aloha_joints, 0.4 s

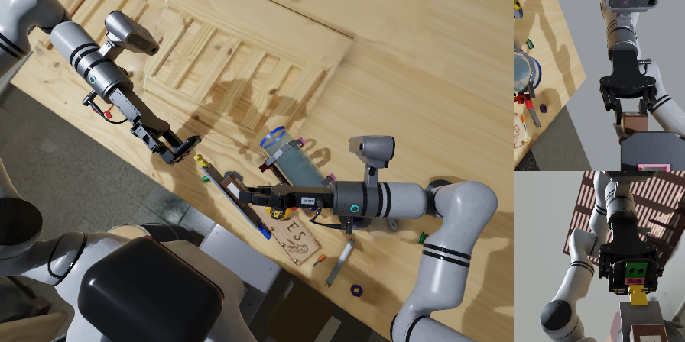R joints 51 86 -105 -54 -33 -104 160, 239 -21 322, -50 87 -2, 32 16 -93, 30. L joints -33 -49 115 74 12 96 -161, 231 129 344, -26 -93 -25, -32 -16 93, 53. Camera 228 -95 763, 11 19 -97, 54 -84 -10
[-0.580, -0.852, 2.016, 1.300, 0.217, 1.668, -2.814, 0.82, 0.892, 1.509, -1.832, -0.936, -0.569, -1.816, 2.790, 0.46]

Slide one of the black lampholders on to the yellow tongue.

[-0.606, -0.863, 2.022, 1.312, 0.219, 1.628, -2.834, 0.18, 0.892, 1.509, -1.832, -0.936, -0.569, -1.816, 2.790, 0.00]
